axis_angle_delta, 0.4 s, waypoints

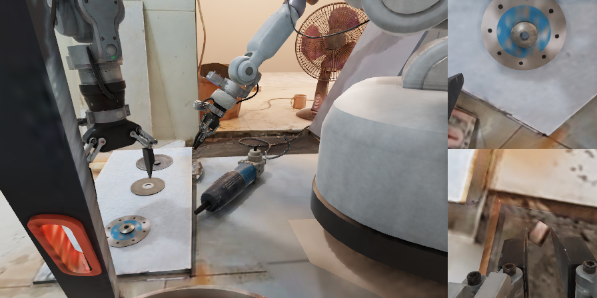R 483 -63 61, 39 40 -83, 74 -67 3, 18. L 332 368 137, -6 -3 -100, -29 -96 4, 101. Camera -50 672 379, 47 -81 -34, -87 -50 0

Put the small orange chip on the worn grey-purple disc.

right position: 0.2 5.6 5.4; rotation: -0.18 -0.14 0.97 5.2; gripper: 1.1
left position: 0.0 0.0 0.0; gripper: 10.1
